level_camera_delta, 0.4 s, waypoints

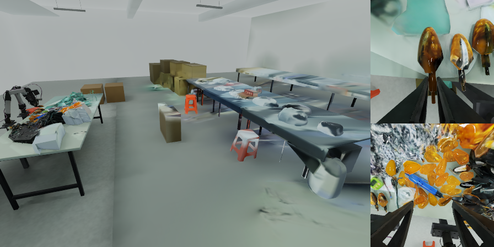R -2270 822 2653, 17 98 9, 45 1 -89, 71. L -2670 987 3090, 44 88 19, 38 2 -93, 15. Camera 1052, 0 39 92, 100 0 0

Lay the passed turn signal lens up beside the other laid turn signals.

R500500500500500500499 L500530497498500500485
